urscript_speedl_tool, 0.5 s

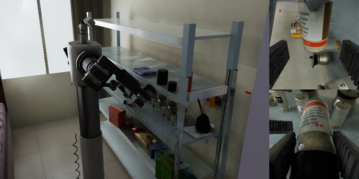R 39 786 1959, 52 53 67, 79 -1 -61, 39. L 36 784 2026, 86 25 -45, -23 97 10, 58. Camera 904, 0 34 94, 100 0 0

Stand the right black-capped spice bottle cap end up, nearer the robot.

speedl(in_tool([0.000, 0.000, 0.000, 0.00, 0.00, -0.01]), a=5) # right
rq_move(169) # right
speedl(in_tool([0.002, 0.008, 0.051, 0.00, 0.01, 0.01]), a=5) # left
rq_move(73) # left
